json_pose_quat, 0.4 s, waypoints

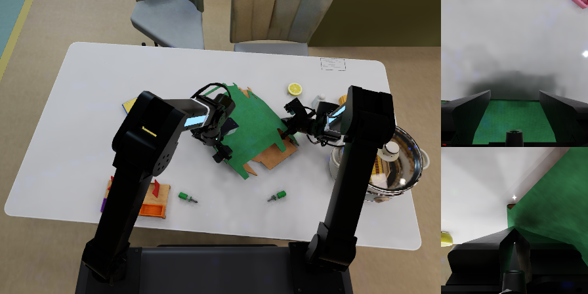R 487 -265 24, 58 50 -64, -60 80 8, 0. L 347 13 100, 1 0 -100, 80 60 1, 70. Camera -3 -4 912, 40 -2 -92, -4 -100 0
{"right": {"position": [0.487, -0.265, 0.024], "rotation": [0.387, -0.271, 0.865, 0.168], "gripper": 0.000}, "left": {"position": [0.347, 0.013, 0.100], "rotation": [0.006, 0.449, 0.894, 0.003], "gripper": 0.070}}

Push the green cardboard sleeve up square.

{"right": {"position": [0.501, -0.227, 0.017], "rotation": [0.390, -0.346, 0.817, 0.245]}, "left": {"position": [0.377, 0.020, 0.111], "rotation": [0.011, 0.434, 0.901, -0.001]}}
